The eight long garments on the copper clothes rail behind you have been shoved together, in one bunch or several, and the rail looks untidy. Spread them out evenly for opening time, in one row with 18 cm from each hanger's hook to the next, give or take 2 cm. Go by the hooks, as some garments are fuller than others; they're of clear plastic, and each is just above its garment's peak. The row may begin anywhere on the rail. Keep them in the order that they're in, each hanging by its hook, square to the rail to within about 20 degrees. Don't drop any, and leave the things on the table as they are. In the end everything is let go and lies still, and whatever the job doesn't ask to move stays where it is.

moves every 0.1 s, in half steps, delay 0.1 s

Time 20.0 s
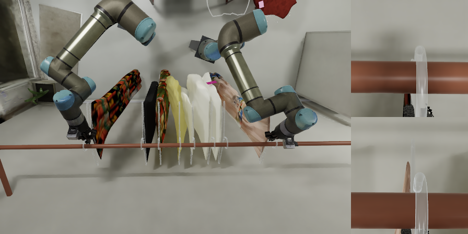C610 R630745129502574433400500498007 L391742124502547412400500498007

R524500500 L467498500
R524498500 L467500500
R524498500 L467498500
R520498498 L473498500
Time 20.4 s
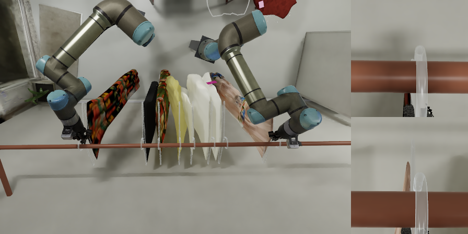C610 R634745129502574433400500498007 L385742124502547412400500498007

R520500498 L473498500
R520498498 L470500500
R524498500 L466498498
R524498500 L467498500
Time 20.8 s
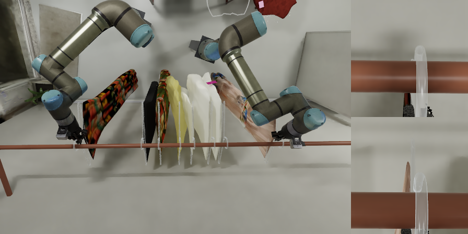C610 R638745129502574433400500498007 L380742124502547412400500498007

R524500500 L467498500
R524500500 L467500500
R524500500 L466500498
R521498500 L473498500
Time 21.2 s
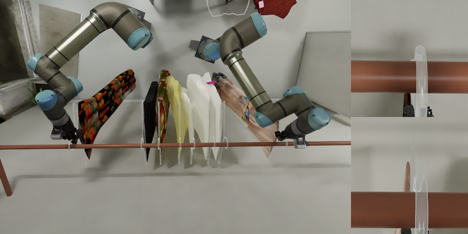C610 R642745129502574433400500498007 L374742124502547412400500498007

R520498498 L473498500
R523498498 L470498500
R524500500 L466500498
R524500500 L467498500
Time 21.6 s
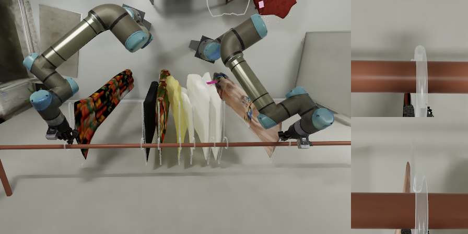C610 R646745129502574433400500498007 L369742123502547412400500498007

R524500500 L467498500
R526498499 L466498501
R524498500 L466500498
R520498498 L473500500
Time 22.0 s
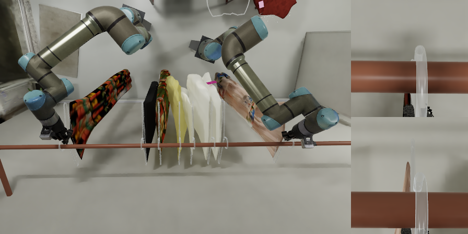C610 R650745129502574433400500498007 L363742123502547412400500498007

R518500500 L475498499
R518500500 L476498500
R518500500 L475498499
R517498498 L476500500
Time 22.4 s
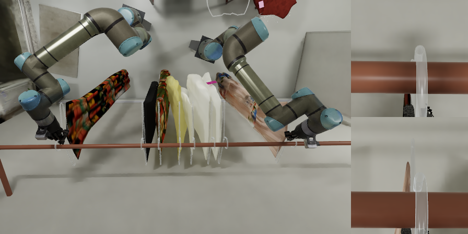C610 R654745130502574433400500498007 L358742123502547412400500498007

R516498499 L479500500
R516500499 L482500500
R513500499 L483498499
R511500498 L484498501
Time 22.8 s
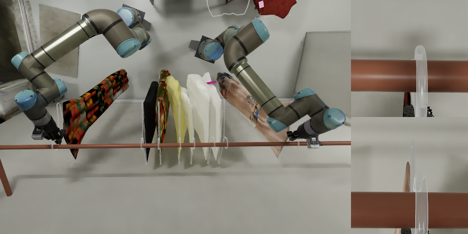C610 R657745130502574433400500498007 L354742123502547412400500498007

R510498499 L486498499
R510500499 L487500501
R508498500 L489498499
R507500499 L490498501
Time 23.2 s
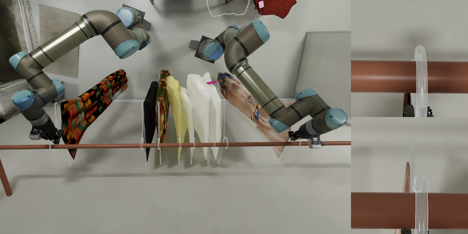C610 R658745130502574433400500498007 L352742123502547412400500498007

R507498499 L492498500
R507500499 L492500500
R507498499 L492500500
R506500500 L492498500
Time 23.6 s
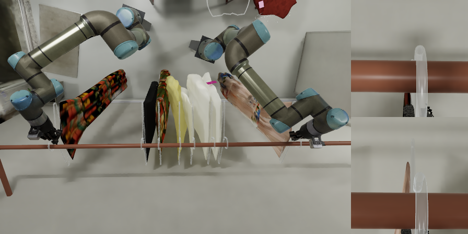C610 R660745130502574433400500498007 L350742123502547412400500498007

R504498499 L493498501
R504500499 L494498500
R504500499 L494500500
R504500499 L494500500
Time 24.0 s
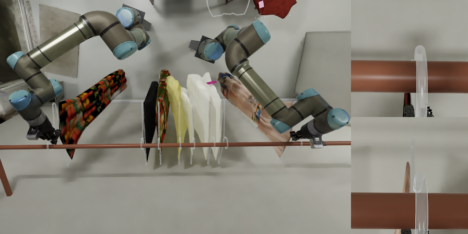C610 R660745130502574433400500498007 L349742123502547412400500498007

R504502499 L496500501
R506502497 L496502501
R507502499 L494502500
R507502499 L494502500
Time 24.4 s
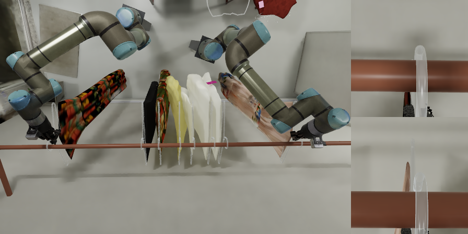C610 R661745130502574433400500498007 L348742123502547412400500498007

R506500500 L494502500
R504502499 L494502500
R504502499
hold
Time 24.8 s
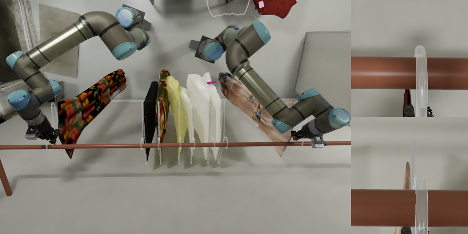C610 R662745130502574433400500498007 L347743123502547412400500498007

hold
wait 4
R500500500500500500531 L500500500500500500531
R500502500500500500531 L500502500500500500531
R499500501500500500531 L501500501500500500531
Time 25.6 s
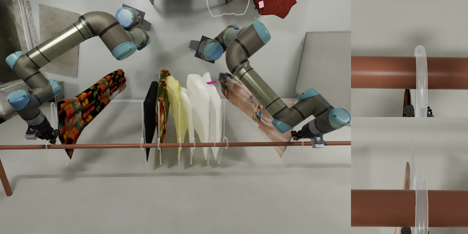C610 R662745130502574433400500498013 L347743123502547412400500498012

R500496503501500501519 L501498504500500500521
R498464531500500500506 L499474538500500500509
R498436558 L499450571
R499420576 L501434594
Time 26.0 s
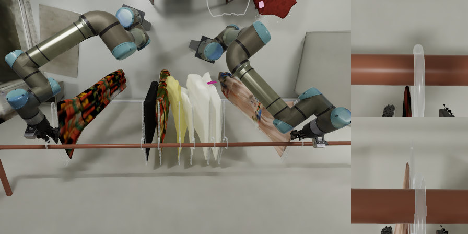C610 R662742133501574433400500498038 L347741127502547412400500498038

R500422575 L502434592
R500452545 L502458560
R500482518 L501480526
hold
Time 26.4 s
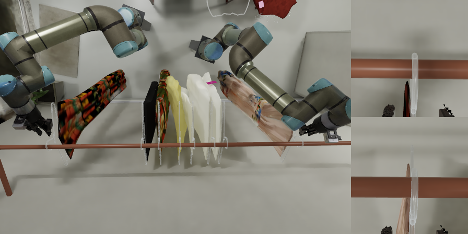C610 R662730144502574433400500498038 L347731140502547412400500498038

hold
hold
hold
hold
hold
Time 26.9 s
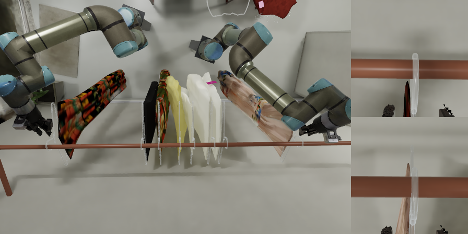C610 R662730144501574433400500498038 L347731140502547412400500498038

hold
hold
hold
hold
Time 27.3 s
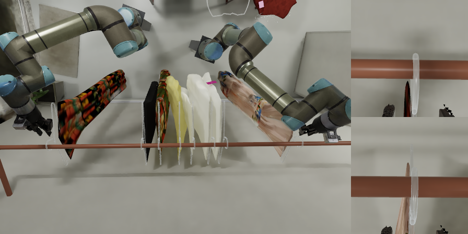C610 R662730144502574433400500498038 L347731140502547412400500498038

hold
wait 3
R483500496503500500500
R442500490507500502500
R386500487514502504500
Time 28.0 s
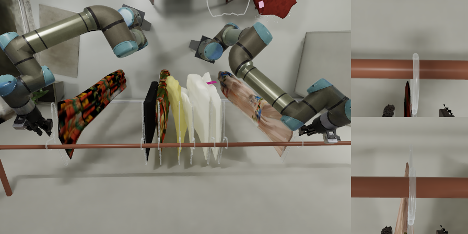C610 R660730143502575434400500498038 L347731140502547412400500498038

R343500493518502505500
R325502509518500502500
R334504528517500501500
R360504542514500498500
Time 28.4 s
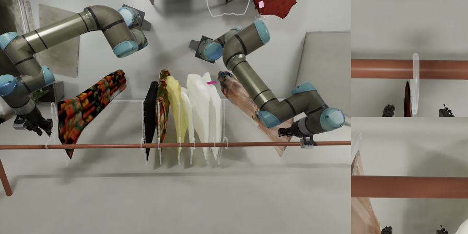C610 R632730143500581442400498498038 L347731140502547412400500498038

R397504541510500496500
R439504531506498497500
R475502514
R496502504
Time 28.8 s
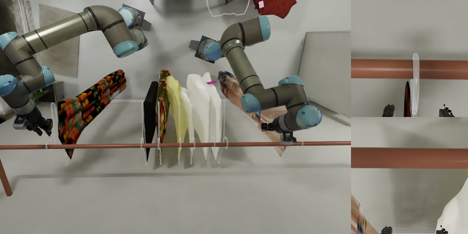C610 R615731150501585447400500498038 L347731140502547412400500498038

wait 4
R495500497
R481502493501500499500
R460506485504500499500
R439510480
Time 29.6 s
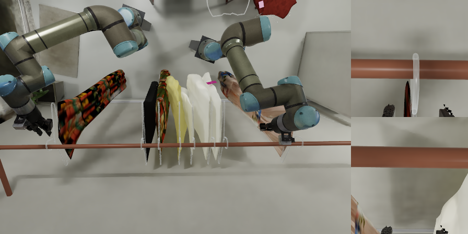C610 R613731149501585448400500498038 L347731140502547412400500498038

R425510476506500500500
R412508477
R405506478
R401504479499500499500
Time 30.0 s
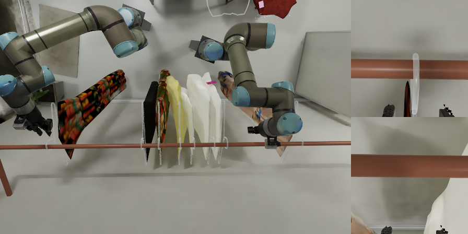C610 R599733145501587450400500498038 L347731140502547412400500498038

R402502483497500497500
R404500486495500497500
R410496489492500500500
R420494491490500501500
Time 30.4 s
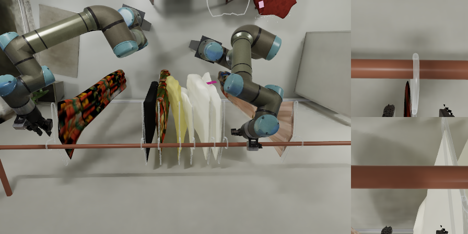C610 R581733142503585448400502497038 L347731140502547412400500498038

R432494493491500502500
R448496496493500501500
R469496498
R486498499
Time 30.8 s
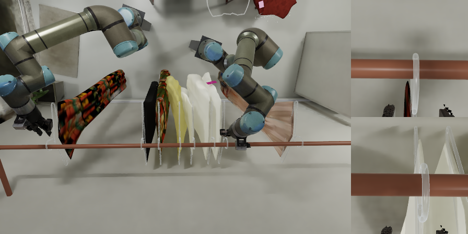C610 R569732140502582443400500497038 L347731140502547412400500498038

hold
hold
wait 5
L521500497503500500500
L577504487509498498500
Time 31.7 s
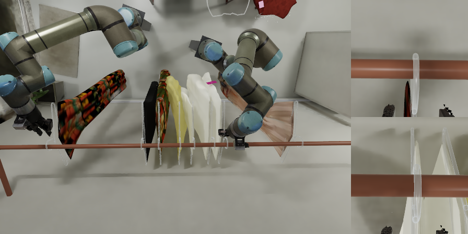C610 R568732140502582443400501497038 L347731140502547412400500498038

L653506481514498498500
L713506489519498497500
L743504510518500500500
L742504533517500501500
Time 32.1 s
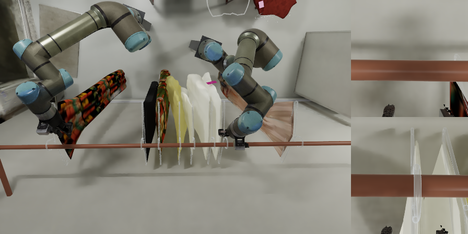C610 R568732140502582443400501497038 L376732138503555416400501497038

L715502551514502504500
L666500556508502503500
L602498542
L544500519
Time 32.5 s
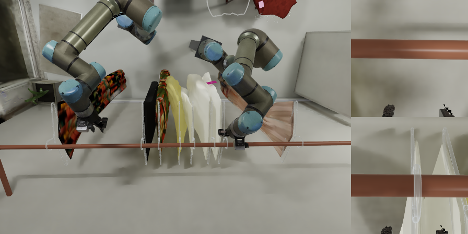C610 R568732140502582443400501497038 L412733147502561421400500498038

L510500505
hold
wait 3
L509502495
L532504485500500503500
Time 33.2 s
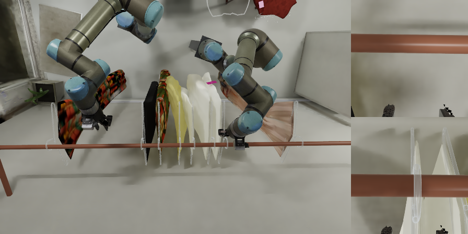C610 R568732140502582443400501497038 L416733148501561421400500498038

L567508472498500504500
L598512463494500505500
L627510462490500504500
L643504468484500501500
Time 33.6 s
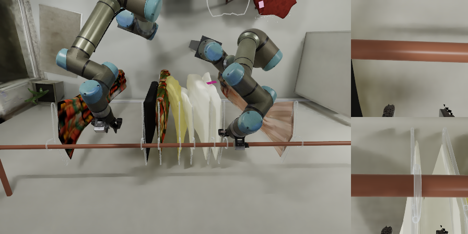C610 R568732140502582443400501497038 L429734144500559419400497498038

L650498478482500498500
L639494491482500495500
L616494498485500495500
L576496501490500495500
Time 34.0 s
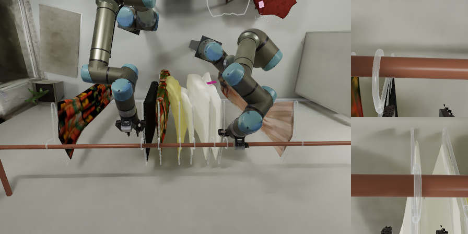C610 R568732140502582443400501497038 L455733140500550413400498498038

L535500501
L508502500
hold
hold
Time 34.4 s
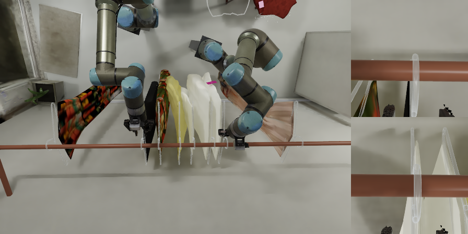C610 R568732140502582443400501497038 L462733141501547412400500498038

hold
hold
R499510493 L501506489
R497518484 L501512480
R498516489 L502514482
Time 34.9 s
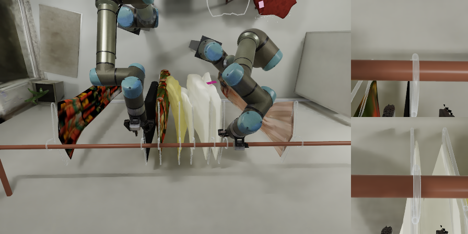C610 R568733140502582443400501497038 L462733140501547412400500498038

R501514489496502501500 L502516482
R501516486493502501500 L503516479
R503522479490500501500 L500520473
R502520482492500500500 L500518476
